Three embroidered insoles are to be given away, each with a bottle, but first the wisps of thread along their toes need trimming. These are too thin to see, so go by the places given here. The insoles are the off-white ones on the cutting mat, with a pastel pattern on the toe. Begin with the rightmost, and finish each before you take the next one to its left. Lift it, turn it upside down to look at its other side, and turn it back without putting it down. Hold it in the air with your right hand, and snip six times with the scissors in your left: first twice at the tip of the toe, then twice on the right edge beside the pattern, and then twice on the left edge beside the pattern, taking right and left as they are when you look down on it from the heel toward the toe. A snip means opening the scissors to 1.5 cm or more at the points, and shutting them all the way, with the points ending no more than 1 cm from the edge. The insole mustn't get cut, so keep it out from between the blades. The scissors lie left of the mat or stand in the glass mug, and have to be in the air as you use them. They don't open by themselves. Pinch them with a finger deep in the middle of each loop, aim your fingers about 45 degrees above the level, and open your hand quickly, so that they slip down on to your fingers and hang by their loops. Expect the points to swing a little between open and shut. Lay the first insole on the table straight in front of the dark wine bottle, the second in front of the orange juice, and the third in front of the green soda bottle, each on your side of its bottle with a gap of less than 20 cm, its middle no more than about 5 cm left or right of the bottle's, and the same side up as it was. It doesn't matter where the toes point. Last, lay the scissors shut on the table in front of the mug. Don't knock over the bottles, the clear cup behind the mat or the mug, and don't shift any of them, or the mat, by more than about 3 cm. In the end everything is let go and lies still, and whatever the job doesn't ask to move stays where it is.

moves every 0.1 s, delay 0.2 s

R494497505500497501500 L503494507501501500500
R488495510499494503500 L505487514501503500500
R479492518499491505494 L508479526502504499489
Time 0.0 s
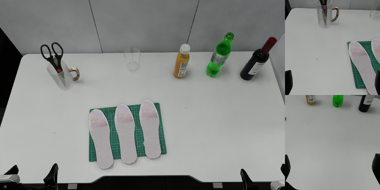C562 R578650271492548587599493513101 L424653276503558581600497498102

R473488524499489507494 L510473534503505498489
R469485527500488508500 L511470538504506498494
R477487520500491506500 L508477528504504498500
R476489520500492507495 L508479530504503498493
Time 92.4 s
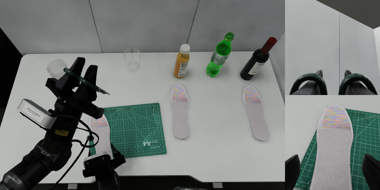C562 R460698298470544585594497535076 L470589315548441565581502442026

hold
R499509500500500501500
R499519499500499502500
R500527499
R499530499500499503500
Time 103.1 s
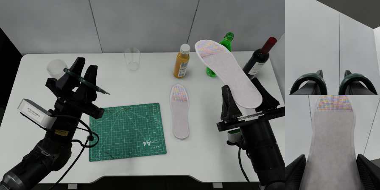C562 R549603308479482596402503479060 L470589315548441565581502442026

R499501500505506479490
R499501500510511457490
R500500500514516441490
R499501500515516436490
R498501499515516434490
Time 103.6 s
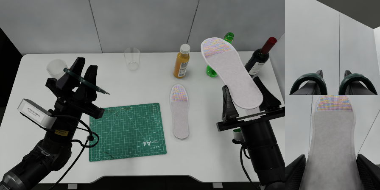C562 R550603309482480596408538491060 L470589315548441565581502442026

R497502499515516434490
R496502499515516433490
R496502499515516434490
R497501500516516433490
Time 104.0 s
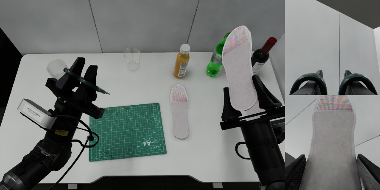C562 R552603309485478596458590514060 L470589315548441565581502442026

R498501500516517434490
R498501500516517433490
R499501500516517433490
R498502500515517433490
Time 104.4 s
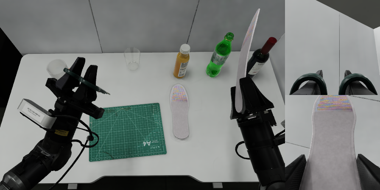C562 R553602309484473595532589531060 L470589315548441565581502442026

R498502500515517433490
R498502500515517433490
R498502500515517433490
R493503501512510454490
